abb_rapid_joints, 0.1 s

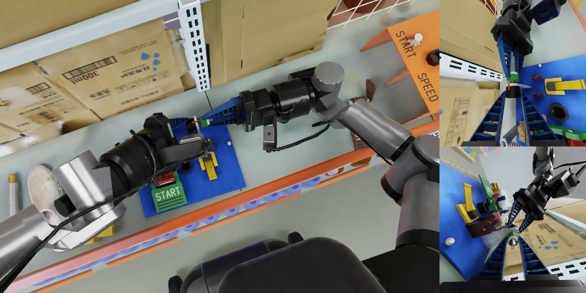R joints -40 -48 42 -70 -157 66 85, 409 -33 82, 6 100 1, 25 -3 97, 25. L joints -93 73 -91 -123 -111 -21 -75, 405 19 90, 37 -66 -66, -87 1 -49, 30. Camera 205 11 846, 18 -6 -98, -33 -94 0
T_ROB_R: MoveAbsJ [-39.9,-48.2,42.4,-69.5,-157.0,65.6,85.4], vmax, fine, tool0;
T_ROB_R: g_MoveTo 24.5;
T_ROB_L: MoveAbsJ [-92.5,73.4,-91.2,-123.3,-110.9,-21.2,-75.1], vmax, fine, tool0;
T_ROB_L: g_MoveTo 30.0;

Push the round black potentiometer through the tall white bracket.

T_ROB_R: MoveAbsJ [-42.1,-50.4,47.2,-70.4,-161.7,64.2,105.3], vmax, fine, tool0;
T_ROB_R: g_MoveTo 0.0;
T_ROB_L: g_MoveTo 0.0;
